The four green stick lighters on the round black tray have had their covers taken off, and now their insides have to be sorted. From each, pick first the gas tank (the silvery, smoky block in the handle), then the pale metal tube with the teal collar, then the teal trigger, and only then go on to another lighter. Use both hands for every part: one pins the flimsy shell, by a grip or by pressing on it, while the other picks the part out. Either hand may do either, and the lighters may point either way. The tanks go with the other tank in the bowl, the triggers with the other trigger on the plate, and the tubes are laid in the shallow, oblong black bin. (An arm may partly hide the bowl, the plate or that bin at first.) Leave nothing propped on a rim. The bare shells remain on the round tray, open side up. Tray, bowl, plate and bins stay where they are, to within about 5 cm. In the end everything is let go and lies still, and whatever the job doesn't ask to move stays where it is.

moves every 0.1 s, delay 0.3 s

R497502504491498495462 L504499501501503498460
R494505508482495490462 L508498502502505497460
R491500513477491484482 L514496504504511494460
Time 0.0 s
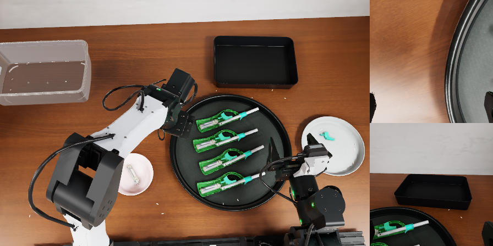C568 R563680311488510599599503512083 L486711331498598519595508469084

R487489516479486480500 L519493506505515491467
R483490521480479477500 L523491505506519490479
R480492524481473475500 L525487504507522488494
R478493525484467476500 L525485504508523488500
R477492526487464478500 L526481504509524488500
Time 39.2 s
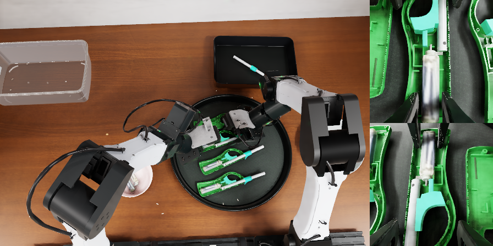C568 R530722325432569475465501594043 L511722318551584518533500406014

L500499500500500500495
L500499500500500500495
R501500500500500499507 L500495500
L499491500502500499490
L497480499504500497490
L495471498506499496490
L481458491503485495490
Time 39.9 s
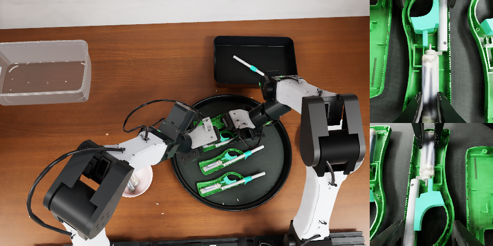C568 R530722325432569475465501594042 L511722318551584518533500406013

L468449486498471495490
L453448482493453493490
L446451484491441490490
L440459482489433486490
L439465482490430483490
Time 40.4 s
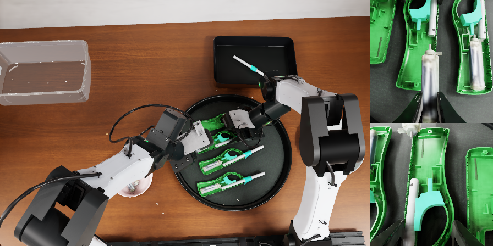C568 R530722325432569474465501594042 L502709310549583526550498413013

L438472482493429478490
L436478482496428475490
L443500485491431483490
L452519490484435490490
L468532498478447501490
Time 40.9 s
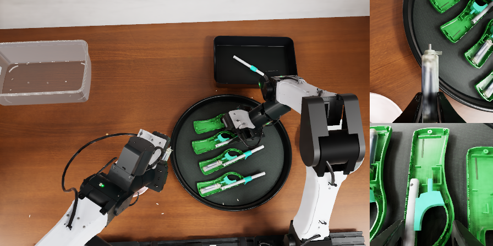C568 R530722325432569474465501594042 L477697296531580552595473484013

L481535501476457509490
L492528506481468513490
L499518514488475514490
L501508516495483510490
L501504515499489508490
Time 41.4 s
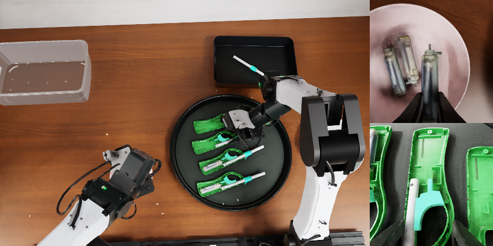C568 R530722325432569474465501594042 L466715290495596526590492544013

L501496513503494504490
L501494511504496502490
L502489513506497501490
L503489513506498501490
L503489513506498500490
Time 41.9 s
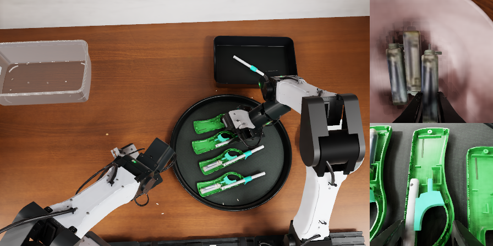C568 R530722325433569474465501594042 L466719291485597517585504552013

L503489512505498500490
L502491510504498500490
L500494506503499501490
L500497503
L500498501
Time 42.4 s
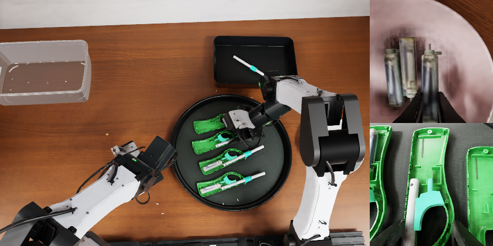C568 R530722325433569474465501594042 L467717293485597520584502554013

hold
hold
hold
hold
R500499500500500500514 L501499500500500499514
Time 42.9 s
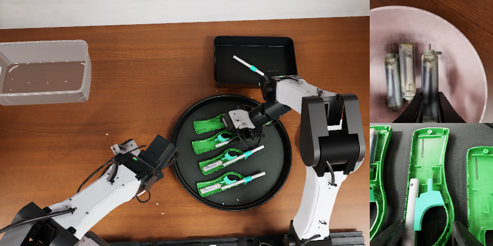C568 R530722325433569474465501594042 L466717294484596522584502554013

R500499500500500500510 L500499500500500499511
R498495500501501502500 L500491500504500496508
R497490500502501503500 L500483500508500494500
R497484500504501503500 L500473499515500486500
R497478498505501503500 L498472495519499481500
R504477497506501500500 L510475497518503477500
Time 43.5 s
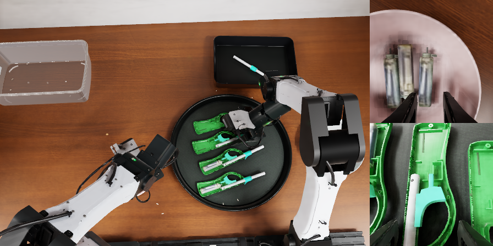C568 R531723325434571475465500594052 L467713296488595528584495554024

R511478496506502497500 L524478505515506475500
R518484496506501493500 L535494509504511479500
R524488497506501490500 L540508510496514484500
R526493496505501487500 L543519510492517488500
R527495494505500486500 L546519512491517488500
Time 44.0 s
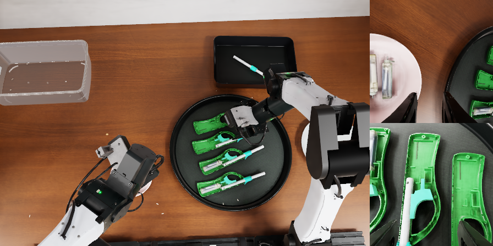C568 R534713329438577486465489593052 L476697301520581556576452543024

R528498494504500486500 L548513516493517486500
R530500494503501486500 L549511518494517486500
R522508492498501490500 L550514517494518486500
R514515490495500495500 L551516518494519486500
R505517489493499498500 L550519517494519487500
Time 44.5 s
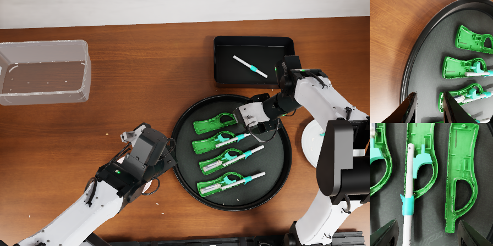C568 R544709331452588495465486592052 L492703308539580545575444536024

R501519489492499500500 L549522516495519488500
R499518489492498501500 L535523508494514492500
R498514490493498502500 L520524501493510497500
R498509492495499502500 L509516497495507498500
R497508493496499502500 L506508498498505498500
